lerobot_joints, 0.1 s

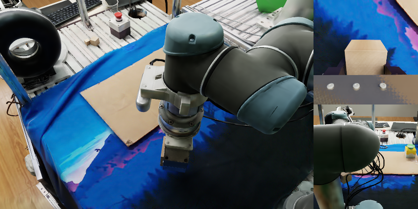R joints 7 -106 124 -109 -90 -35, 337 154 95, -1 0 -100, 68 -74 -1, 59. Camera 178 361 629, 45 -40 -79, -64 -77 2
{"j1.pos": 6.9, "j2.pos": -105.6, "j3.pos": 123.6, "j4.pos": -108.5, "j5.pos": -89.9, "j6.pos": -35.4, "grip.pos": 54}

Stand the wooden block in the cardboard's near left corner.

{"j1.pos": 6.9, "j2.pos": -95.0, "j3.pos": 115.1, "j4.pos": -110.5, "j5.pos": -89.9, "j6.pos": -18.6, "grip.pos": 17}
